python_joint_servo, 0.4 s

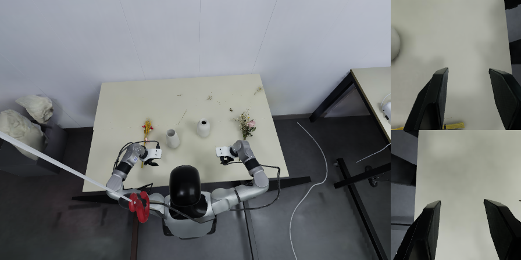R joints -63 -91 51 -5 38 11 76, 238 -187 128, -3 50 -86, 100 6 0, 39. L joints -96 88 -86 -5 -44 10 -72, 251 155 130, -7 -50 -87, -99 12 1, 39. Camera -106 -25 1160, 46 -3 -89, -7 -100 0
right.servo_j([-1.092, -1.594, 0.895, -0.079, 0.658, 0.183, 1.329])
right.gripper.move(0.039)
left.servo_j([-1.681, 1.539, -1.498, -0.080, -0.767, 0.178, -1.252])
left.gripper.move(0.039)

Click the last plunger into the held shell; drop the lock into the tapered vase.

finish()
